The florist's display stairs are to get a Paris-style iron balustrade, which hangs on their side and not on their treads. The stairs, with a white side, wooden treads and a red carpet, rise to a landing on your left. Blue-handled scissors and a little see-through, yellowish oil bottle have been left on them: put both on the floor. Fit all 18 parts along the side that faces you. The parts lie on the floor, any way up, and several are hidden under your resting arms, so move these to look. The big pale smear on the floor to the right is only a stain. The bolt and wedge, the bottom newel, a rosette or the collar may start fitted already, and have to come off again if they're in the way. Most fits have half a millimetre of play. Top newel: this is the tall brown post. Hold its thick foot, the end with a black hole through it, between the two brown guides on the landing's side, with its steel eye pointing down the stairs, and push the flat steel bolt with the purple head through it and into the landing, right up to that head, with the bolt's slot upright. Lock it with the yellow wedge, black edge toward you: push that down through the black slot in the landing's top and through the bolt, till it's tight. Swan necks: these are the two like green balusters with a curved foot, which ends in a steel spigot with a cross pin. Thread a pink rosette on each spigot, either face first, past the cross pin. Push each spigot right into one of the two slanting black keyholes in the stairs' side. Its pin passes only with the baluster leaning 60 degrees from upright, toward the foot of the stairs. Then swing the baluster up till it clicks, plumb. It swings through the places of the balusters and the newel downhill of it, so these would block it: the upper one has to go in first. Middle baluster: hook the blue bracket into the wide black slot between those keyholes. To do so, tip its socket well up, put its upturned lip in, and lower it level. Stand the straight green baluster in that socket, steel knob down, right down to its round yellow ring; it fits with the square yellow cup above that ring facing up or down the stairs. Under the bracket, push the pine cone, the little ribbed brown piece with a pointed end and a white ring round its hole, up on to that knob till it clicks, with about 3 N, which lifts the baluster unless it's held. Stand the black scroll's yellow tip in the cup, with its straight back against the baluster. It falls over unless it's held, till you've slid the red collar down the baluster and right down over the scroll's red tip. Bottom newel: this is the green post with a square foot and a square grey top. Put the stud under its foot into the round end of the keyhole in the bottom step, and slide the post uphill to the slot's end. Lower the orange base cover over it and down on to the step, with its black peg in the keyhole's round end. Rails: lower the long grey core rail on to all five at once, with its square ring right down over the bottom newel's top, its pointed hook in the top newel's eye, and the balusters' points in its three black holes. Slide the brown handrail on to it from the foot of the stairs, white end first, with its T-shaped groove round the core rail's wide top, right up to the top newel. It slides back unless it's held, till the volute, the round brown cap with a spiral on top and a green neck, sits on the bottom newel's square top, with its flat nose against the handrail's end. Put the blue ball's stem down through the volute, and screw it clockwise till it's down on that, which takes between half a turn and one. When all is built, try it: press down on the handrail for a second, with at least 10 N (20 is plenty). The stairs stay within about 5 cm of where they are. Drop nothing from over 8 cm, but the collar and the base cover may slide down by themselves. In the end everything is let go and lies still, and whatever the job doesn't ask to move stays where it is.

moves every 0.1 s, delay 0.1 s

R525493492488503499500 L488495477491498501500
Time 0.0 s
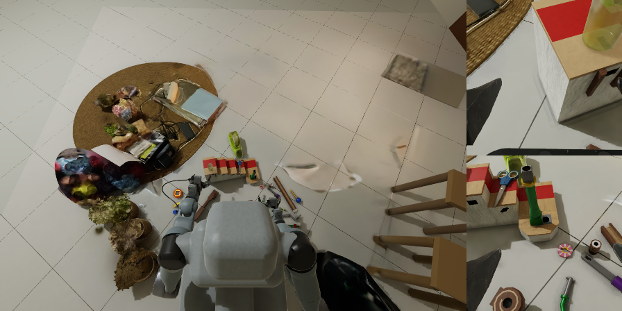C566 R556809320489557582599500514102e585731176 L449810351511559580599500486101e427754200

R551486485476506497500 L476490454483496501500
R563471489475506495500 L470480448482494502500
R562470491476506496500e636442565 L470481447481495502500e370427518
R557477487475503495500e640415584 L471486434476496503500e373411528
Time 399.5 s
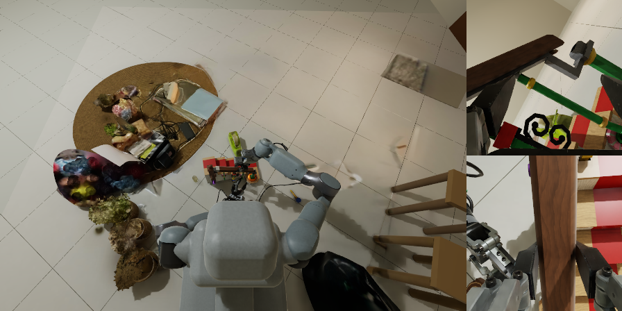C566 R503791351449585490480499598033e610717302 L523810345557491582546586478079e417761252

R491495498
R491495498
R490494498
R490494498
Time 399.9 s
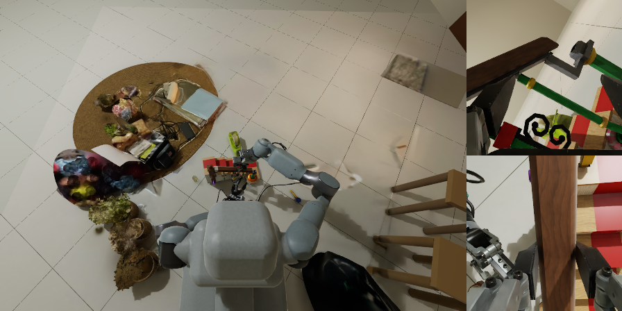C566 R501790350449585490480499598033e609716303 L523810345557491582546586478079e417761252

R493496498e499495504
R496497499e501495502
R498499499
R498499499
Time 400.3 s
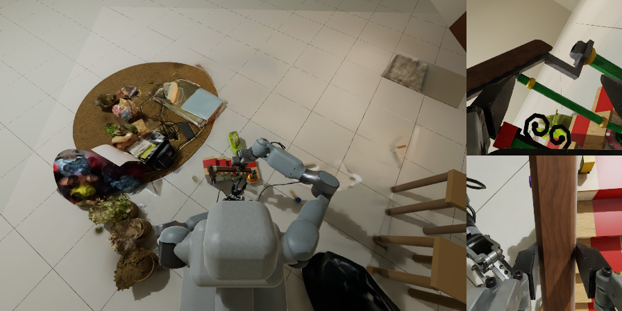C566 R499789350449585490480499598033e609716304 L523810345557491582546586478079e416761252

R498499499
R498499499
R498499499
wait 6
L480491500505495512464
L460481499509490525464
L453474497510489527475
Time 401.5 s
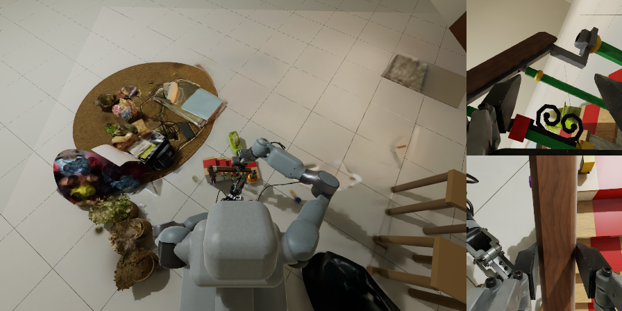C566 R499789350449585490479499598033e609716304 L514808345552497586528595487051e410757251

L457469496510490526493
L458471496509490527500
L459472495509490527500e479485466
L478464495502493527500e493492439
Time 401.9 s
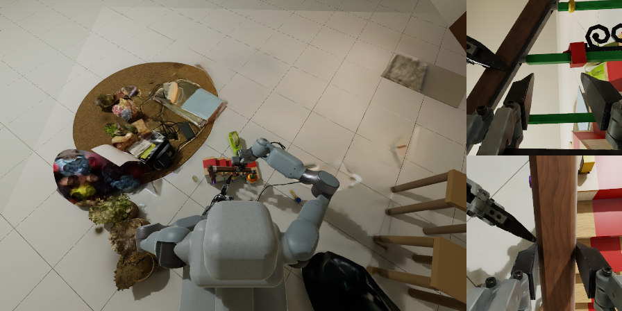C566 R499789350449585490479499598033e609716304 L497796344540501592487599505045e397749244

L486459499494491528500
L497450502492493525500e501497471
L500449502491493524500e504502489
L501461501494495514500
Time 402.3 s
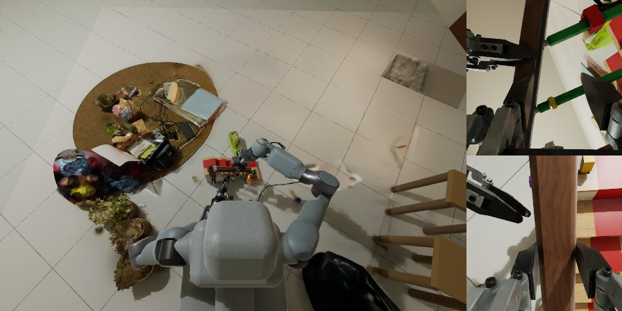C566 R499789350449585490479499598033e609716304 L495786344529522593454589494045e396748231

L500474500498497505500
L503489500
L502501499
L502501499
